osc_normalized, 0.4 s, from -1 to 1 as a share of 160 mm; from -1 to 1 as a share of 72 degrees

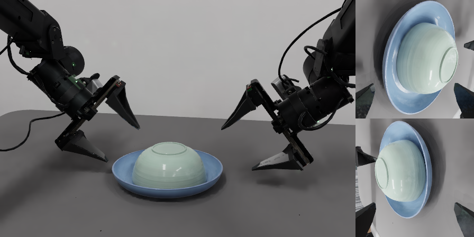R 424 -97 75, 4 80 -59, 6 -59 -80, 89. L 435 124 69, 0 -74 -67, -3 -67 74, 87. Camera -331 -111 344, 95 16 -28, 16 -99 0

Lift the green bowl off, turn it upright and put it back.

[-0.242, -0.106, 0.247, 0.059, -0.379, 0.008, -0.12, -0.008, -0.236, 0.128, 0.267, -0.078, -0.102, -0.72]
